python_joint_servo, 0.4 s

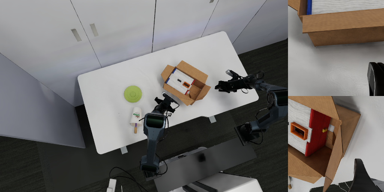R joints -14 99 -37 58 35 -30, 293 -266 177, 26 43 -87, -47 -73 -50, 31. L joints -28 123 -44 34 -34 -7, 336 52 113, 41 -58 -70, -82 -57 -1, 0. Camera 48 321 1455, 26 -9 -96, -32 -95 0
right.servo_j([-0.249, 1.725, -0.648, 1.012, 0.615, -0.530])
right.gripper.move(0.031)
left.servo_j([-0.484, 2.151, -0.761, 0.590, -0.587, -0.117])
left.gripper.move(0.000)

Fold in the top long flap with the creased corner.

right.servo_j([-0.211, 1.759, -0.664, 1.114, 0.692, -0.451])
right.gripper.move(0.030)
left.servo_j([-0.480, 2.151, -0.760, 0.587, -0.588, -0.119])
